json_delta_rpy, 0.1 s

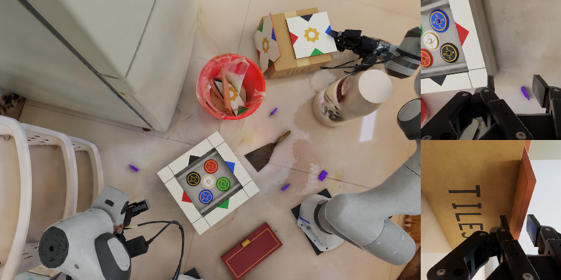R 587 -693 104, 74 67 0, 0 0 100, 27. L 370 241 257, -4 -24 -97, 13 96 -25, 48. Camera 373 42 1100, 8 -11 -99, -49 -87 5

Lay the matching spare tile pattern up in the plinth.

{"right": {"position": {"x": 1.6, "y": 1.3, "z": 0.3}, "rotation": {"roll": 0.0, "pitch": 0.1, "yaw": 0.2}, "grip": 0.14}}
